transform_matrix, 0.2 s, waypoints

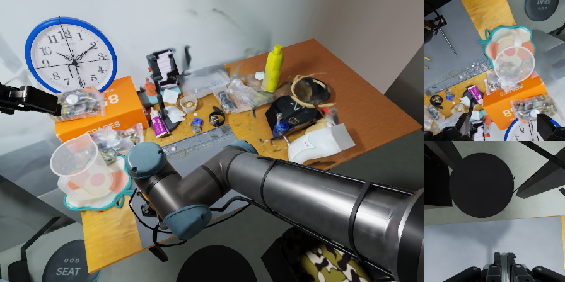R 304 143 56, 0 1 -100, -35 94 0, 11. L 379 356 413, 47 -1 -88, 3 100 0, 88. Camera 73 5 752, 58 3 -82, 3 -100 -1
right matrix: -0.937 -0.350 0.004 0.304 -0.350 0.937 0.007 0.143 -0.006 0.005 -1.000 0.056; gripper: 0.011
left matrix: -0.882 0.031 0.470 0.379 0.030 0.999 -0.010 0.356 -0.470 0.005 -0.883 0.413; gripper: 0.088

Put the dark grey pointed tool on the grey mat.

right matrix: -0.908 -0.419 0.002 0.292 -0.419 0.908 0.007 0.152 -0.005 0.005 -1.000 0.024; gripper: 0.000
